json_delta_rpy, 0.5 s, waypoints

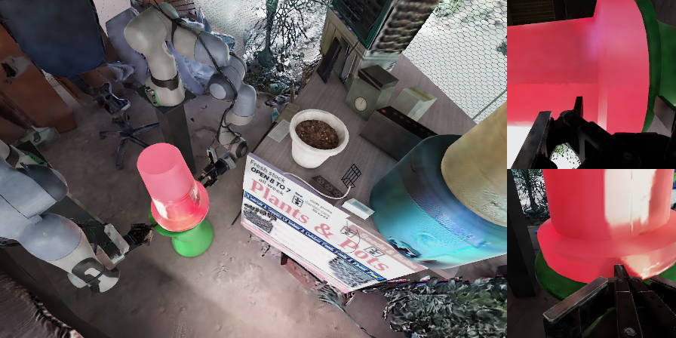R 343 -95 443, -1 98 -20, 100 0 -1, 0. L 338 192 454, 1 -100 -6, 7 6 -100, 84. Camera 868 -156 1540, -30 47 -83, 75 66 10

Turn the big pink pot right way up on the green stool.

{"right": {"position": {"x": -3.1, "y": 21.7, "z": 13.3}, "rotation": {"roll": 0.6, "pitch": -0.4, "yaw": -0.4}}, "left": {"position": {"x": 0.4, "y": -0.1, "z": -0.2}, "rotation": {"roll": 0.0, "pitch": 0.0, "yaw": 0.1}}}
